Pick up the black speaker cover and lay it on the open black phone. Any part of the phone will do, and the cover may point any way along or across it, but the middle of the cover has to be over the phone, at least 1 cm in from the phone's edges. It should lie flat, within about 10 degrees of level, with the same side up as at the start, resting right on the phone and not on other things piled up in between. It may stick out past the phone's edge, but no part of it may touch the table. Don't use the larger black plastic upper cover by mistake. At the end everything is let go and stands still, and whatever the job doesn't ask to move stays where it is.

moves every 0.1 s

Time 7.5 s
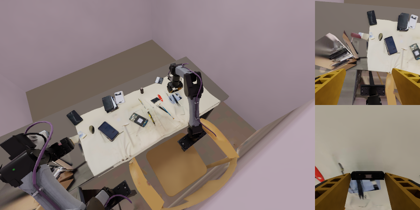C558 R536728421501600498592500538065 L388658280472588538580499561093

R499477498
R499477501
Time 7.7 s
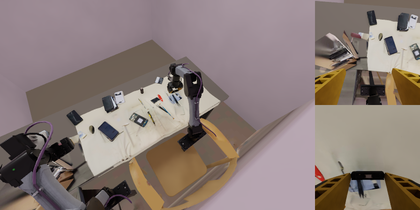C558 R536728421502600497592500538065 L388658280472588538580499561093

R498477502503500501500
R498478503503500501500
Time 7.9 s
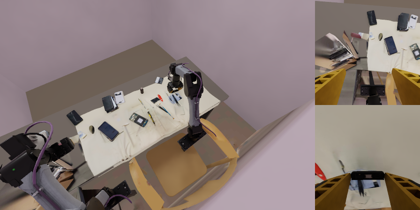C558 R536727421502600496592500538065 L388658280472588538580499561093

R498481503504500501500
R499485502503500501500
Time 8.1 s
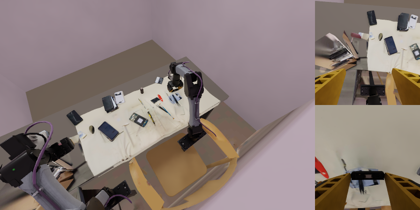C558 R536724421501600498592500538065 L388658280472588538580499561093

R499491502
R500497501
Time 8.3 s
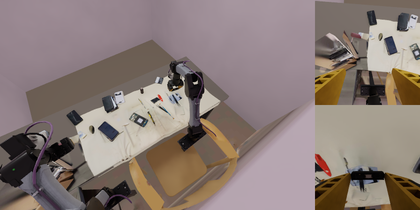C558 R536722421501600499592499538065 L388658280472588538580499561093

hold
R500503500
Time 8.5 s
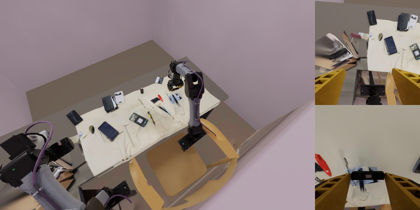C558 R536722421501600499592499538065 L388658280472588538580499561093

R499503500
R499503500
R500503500
R500502500
R500502500
R500502500
R500502500
R490497492
R481492483
R472489474
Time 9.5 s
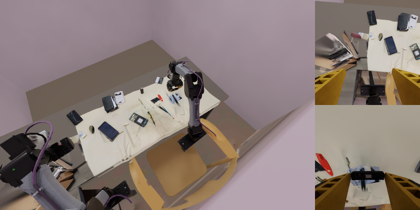C558 R534722419501600499592499539065 L388658280472588538580499561093

R466486467
R466484466
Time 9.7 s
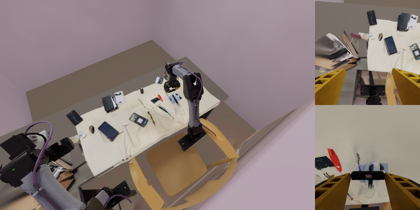C558 R527719415501600500591499541065 L388658280472588538580499561093

R477489474500503500500
R478492474499504500500
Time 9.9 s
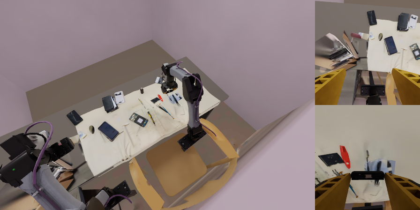C558 R523717411500600501591499542065 L388658280472588538580499561093

R477495471499504500500
R471495465498504499500
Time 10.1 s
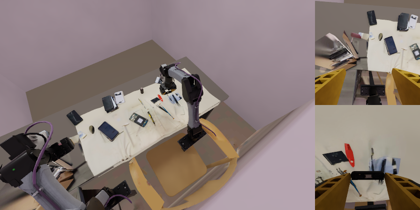C558 R519717407501600500591499541065 L388658280472588538580499561093

R476494471499503500500
R476494473500504500500
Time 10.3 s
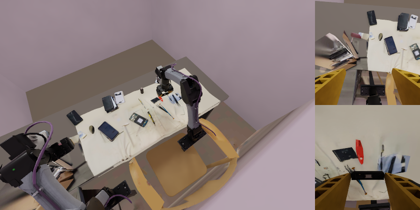C558 R514716403500600501591499542065 L388658280472588538580499561093

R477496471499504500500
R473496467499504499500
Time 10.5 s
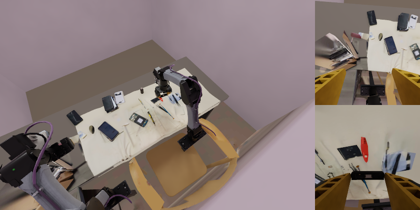C558 R510715399500600501591499541065 L388658280472588538580499561093

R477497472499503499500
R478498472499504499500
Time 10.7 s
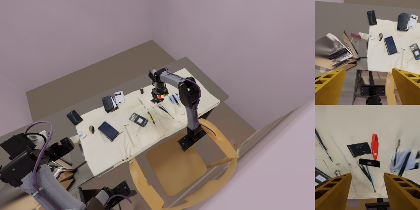C558 R504715395500600501591500542062 L388658280472588538580499561093

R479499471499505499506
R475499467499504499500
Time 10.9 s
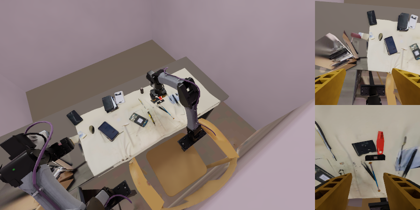C558 R501715391500600501591500541059 L388658280472588538580499561093

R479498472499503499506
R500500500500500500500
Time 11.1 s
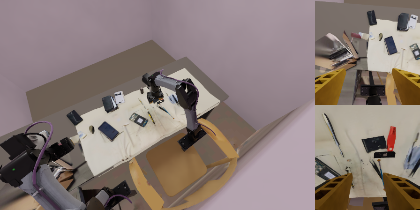C558 R496715386500600500590500543057 L388658280472588538580499561093

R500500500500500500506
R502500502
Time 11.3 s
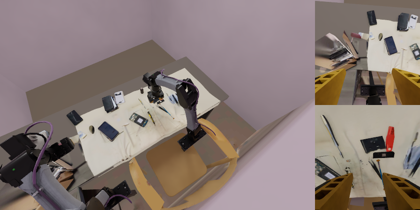C558 R497715388500600500591500541055 L388658280472588538580499561093

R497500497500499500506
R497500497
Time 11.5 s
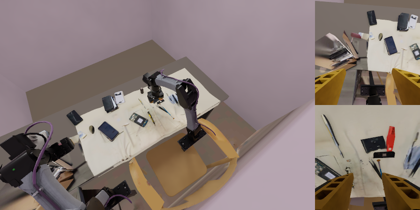C558 R497715387500600500591500541053 L388658280472588538580499561093

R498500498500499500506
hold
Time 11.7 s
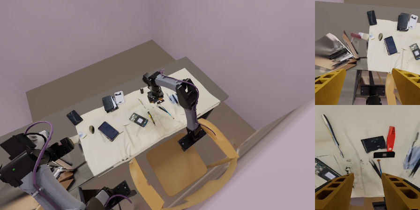C558 R497715387500600500591500541051 L388658280472588538580499561093

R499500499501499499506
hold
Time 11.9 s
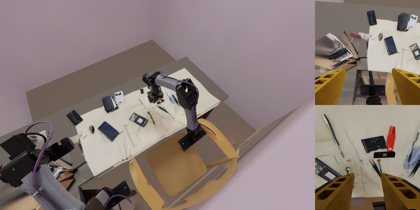C558 R497715387500600500591500542049 L388658280472588538580499561093

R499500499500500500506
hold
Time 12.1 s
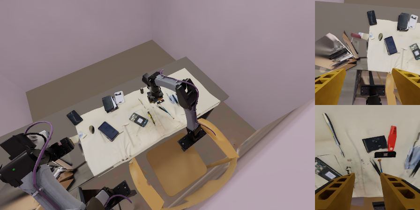C558 R496715387500600500591500542047 L388658280472588538580499561093

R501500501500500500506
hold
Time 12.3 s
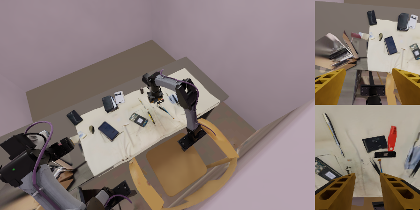C558 R496715387500600500591500542045 L388658280472588538580499561093

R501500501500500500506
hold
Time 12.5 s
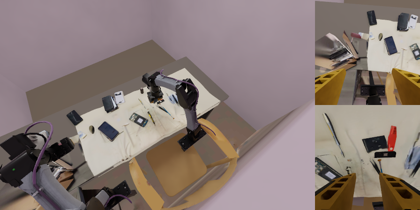C558 R496715387500600500591500542043 L388658280472588538580499561093

R501500501500500500506
hold
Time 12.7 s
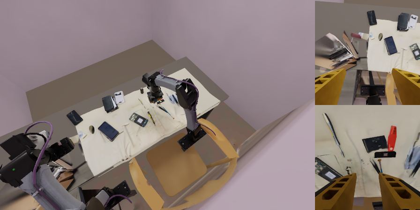C558 R496715387500600500591500542041 L388658280472588538580499561093

R501500500500500500506
hold
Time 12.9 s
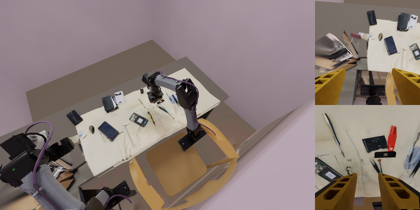C558 R496715387500600500591500542039 L388658280472588538580499561093

R500500500500500500506
hold
